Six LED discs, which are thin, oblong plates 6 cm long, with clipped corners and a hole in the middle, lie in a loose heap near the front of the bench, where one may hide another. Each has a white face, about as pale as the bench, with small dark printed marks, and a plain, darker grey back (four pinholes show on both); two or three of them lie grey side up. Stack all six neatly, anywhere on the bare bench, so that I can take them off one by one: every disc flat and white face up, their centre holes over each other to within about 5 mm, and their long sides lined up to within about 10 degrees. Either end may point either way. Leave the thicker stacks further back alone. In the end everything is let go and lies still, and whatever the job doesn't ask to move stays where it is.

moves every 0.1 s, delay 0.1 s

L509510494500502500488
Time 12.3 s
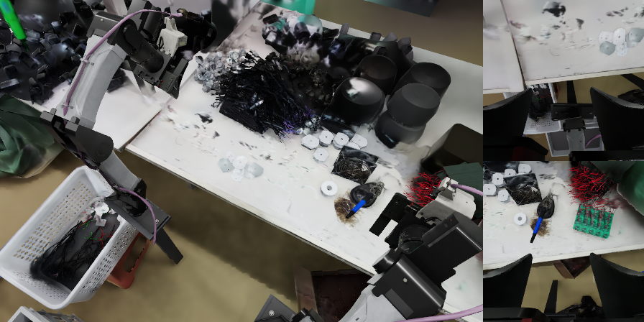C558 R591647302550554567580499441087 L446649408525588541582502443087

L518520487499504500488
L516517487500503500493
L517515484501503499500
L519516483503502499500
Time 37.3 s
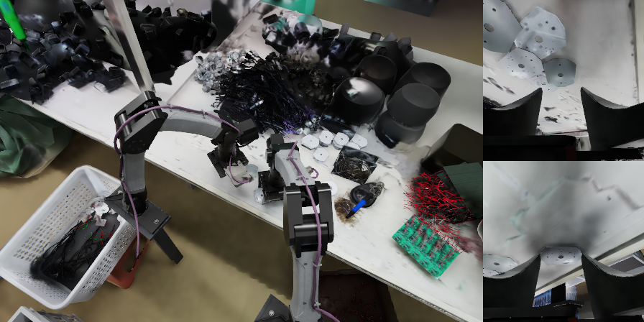C558 R522726356500600498515498401061 L486721387502600504414504449058

L501508498
L501508499
L501509499
L501509499
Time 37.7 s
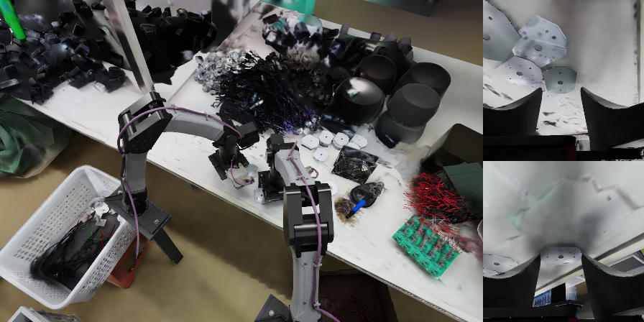C558 R522726356500600498515498401061 L486724387502600504415504447058

L501507499
L500504499
L500502499
L500502498
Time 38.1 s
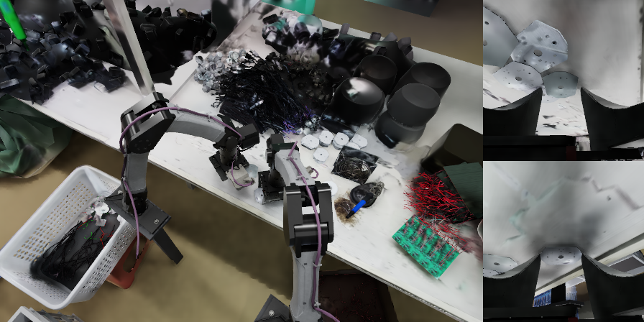C558 R522726356500600498515498401061 L486725387502600504415503447058

L500502498
L500502499
L500502499
L500502498
L500502499
L500502499
R501499500 L500502498
L500502499
R501499500500500499520 L500502499499500500479
R501499500500500499520 L500502499499500500479
R500499500500500500514 L499502498499500500488
L498502497499500500493
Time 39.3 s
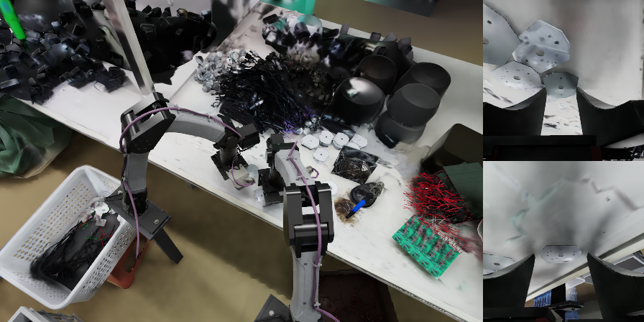C558 R522726356501600498515498401080 L487725387502600505415504447044

L498502498499500500493
L498502498498500500493
R499491505 L498502498
R498483510 L498502497
R497471514501494500500 L498502498
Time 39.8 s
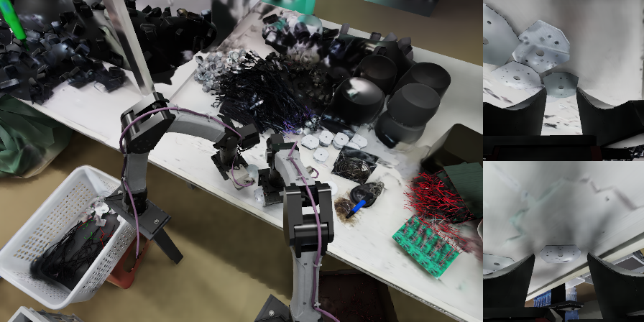C558 R522725356501600497515497401080 L487725387502600505415504447044

R497464516503488501500 L498502498
R498467512510487505500 L498502497
R499471509516488509500 L498502497
R501469504519489512508 L498502498
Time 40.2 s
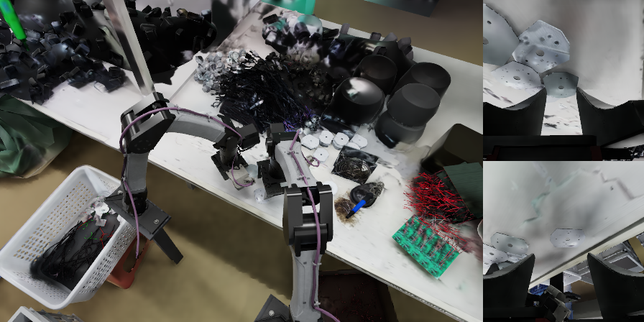C558 R522718359500600501521501402080 L487725387502600505415504447044

R503459502521490514508 L498502498
R504459503523490515500 L498502498
R503463501522490516500 L498502497
R500469499521489516500 L498502498
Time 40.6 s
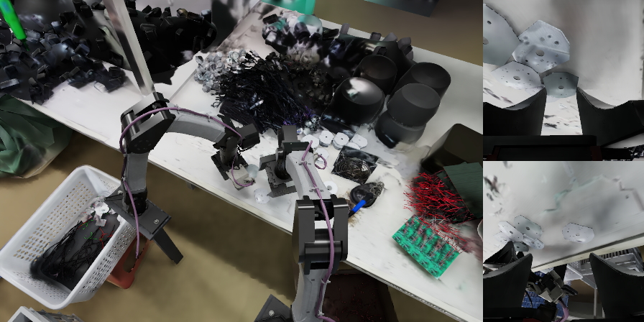C558 R524710362490596524527526407087 L487725387502600505415504447044

R499471499521488516500 L498502498
R498471499522488516500 L503494500
R497470499523488515500 L507485503
R496469498523487515500 L510473504499494499490
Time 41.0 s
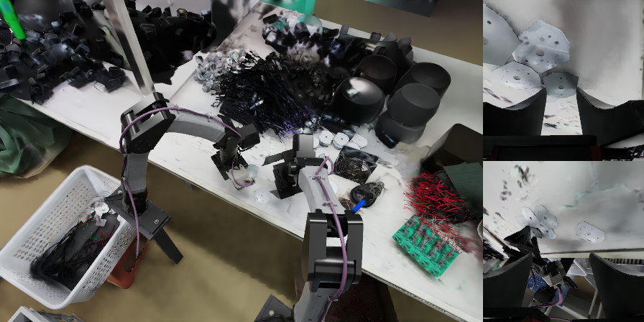C558 R525705364475586545528550418087 L487725387501600504415503447044

R496469498523487515500 L513461507500488497490
R496470498523487515500 L516457506500488487490
R496470497523487515500 L516458504500490479490
R496470496523486515500 L516456499499494473490
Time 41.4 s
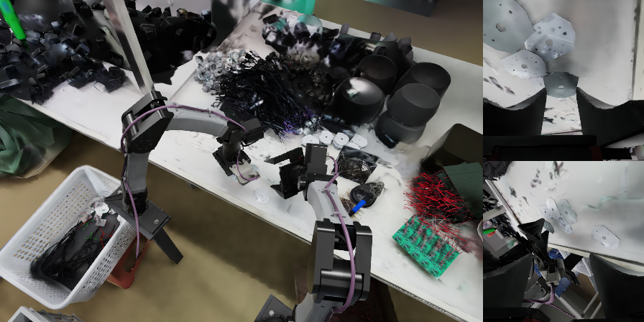C558 R526700366462569562525572436087 L489719386503600502419503441044

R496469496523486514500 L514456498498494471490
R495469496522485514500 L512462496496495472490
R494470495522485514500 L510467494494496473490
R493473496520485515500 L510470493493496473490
